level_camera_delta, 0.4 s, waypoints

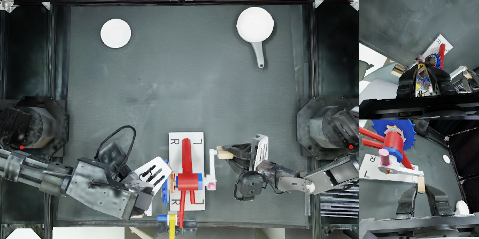R 118 690 -48, -77 58 27, -1 -43 90, 16. L -85 645 -121, 1 100 0, 74 -1 67, 17. Camera 832, -1 100 6, 100 1 0

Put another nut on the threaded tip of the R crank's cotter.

R500500500500500500499 L501503499500500500483
